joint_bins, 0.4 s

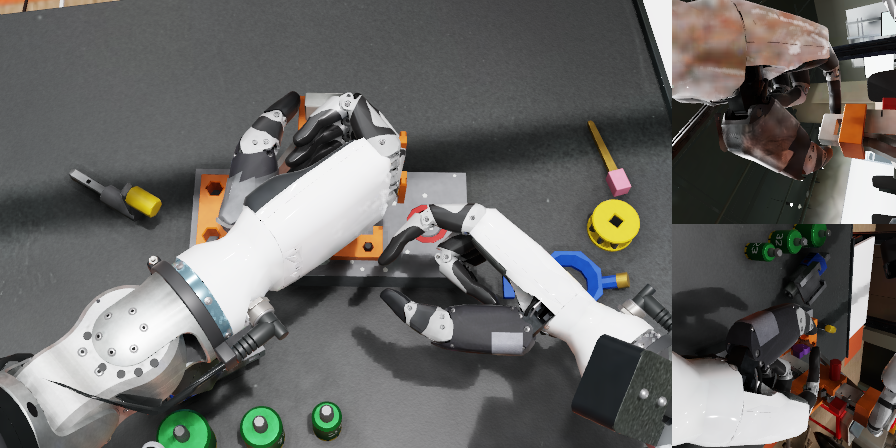R joints -6 -11 -3 7 -11 -17 32, 310 -28 148, 12 96 -25, 98 -8 16, 18, tips 11 88 181, 0 121 181, -11 82 116, -28 85 117, -46 87 119. L joints -74 54 -99 -1 97 32 5, 409 0 220, 97 -15 -19, 15 99 1, 34, tips 6 -77 185, -4 -129 181, -16 -83 118, -33 -83 117, -51 -87 118. Camera 94 36 769, 39 -5 -92, -14 -99 0

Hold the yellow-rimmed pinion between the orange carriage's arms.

131 102 125 84 102 156 134 60 128 128 128 128 128 128 128 128 128 128 128 128 128 128 128 117 146 127 98 128 122 116 108 128 128 128 128 128 128 128 128 128 128 128 128 128 128 128
